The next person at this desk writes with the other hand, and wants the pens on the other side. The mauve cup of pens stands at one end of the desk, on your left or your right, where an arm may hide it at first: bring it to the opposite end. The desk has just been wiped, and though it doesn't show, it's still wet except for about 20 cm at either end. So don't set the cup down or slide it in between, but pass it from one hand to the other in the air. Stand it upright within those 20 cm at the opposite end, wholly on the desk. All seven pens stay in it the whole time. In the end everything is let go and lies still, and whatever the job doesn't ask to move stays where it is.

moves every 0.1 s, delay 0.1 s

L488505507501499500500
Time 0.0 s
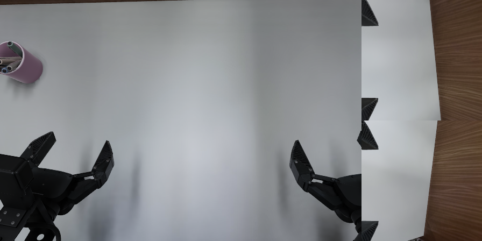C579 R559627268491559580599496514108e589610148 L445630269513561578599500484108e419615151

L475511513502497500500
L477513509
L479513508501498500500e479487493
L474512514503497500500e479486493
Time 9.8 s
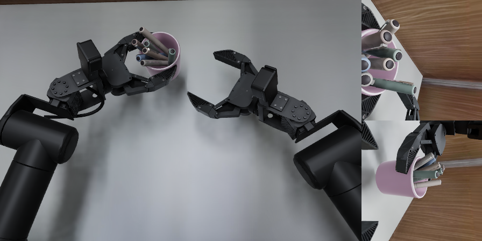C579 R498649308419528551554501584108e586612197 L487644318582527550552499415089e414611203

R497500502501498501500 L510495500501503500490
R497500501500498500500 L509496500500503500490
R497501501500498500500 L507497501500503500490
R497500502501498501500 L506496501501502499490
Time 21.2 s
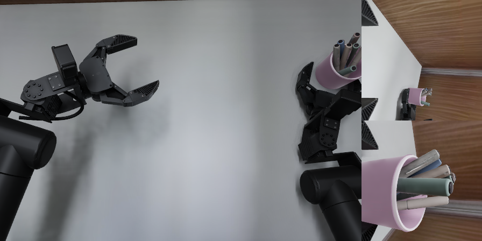C579 R594678320534526590593500464108e578618189 L480639310586526543545499411108e406608200

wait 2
R496491489
R492482478
R487477467
R484474461
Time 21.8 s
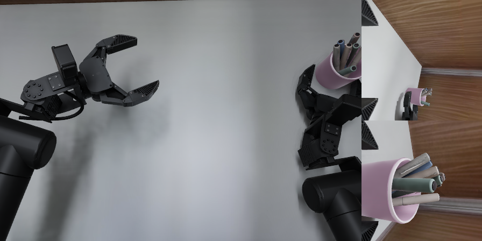C579 R593672314535526590593500464108e582618183 L480639310586526543545499411108e406608200

R485477464
R488481470
R494491483
R498497494
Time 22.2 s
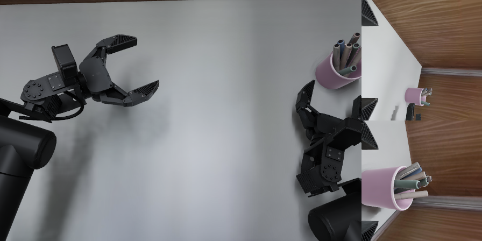C579 R587663302534526590593500464108e588615169 L480639310586526543545499411108e406608200

hold
hold
hold
hold
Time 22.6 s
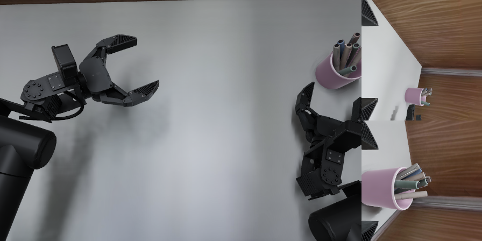C579 R587663301534526590593500464108e589615168 L480639310586526543545499411108e406608200

hold
hold
hold
hold
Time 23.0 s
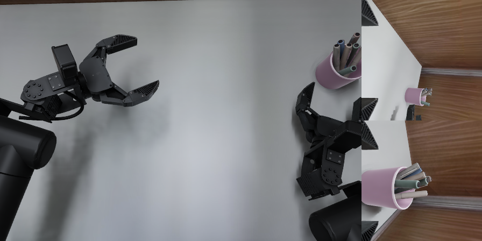C579 R587663301534526590593500464108e589615168 L480639310586526543545499411108e406608200

hold
hold
hold
hold
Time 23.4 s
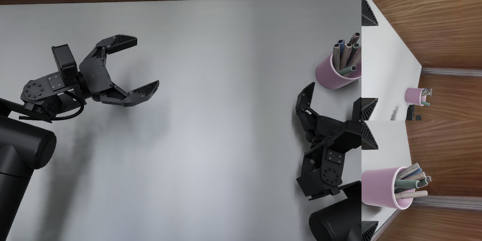C579 R587663301534526590593500464108e589615168 L480639310586526543545499411108e406608200

hold
hold
hold
hold
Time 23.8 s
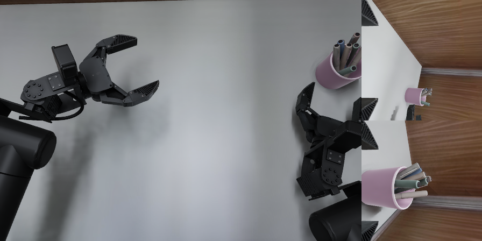C579 R587663301534526590593500464108e589615168 L480639310586526543545499411108e406608200

done
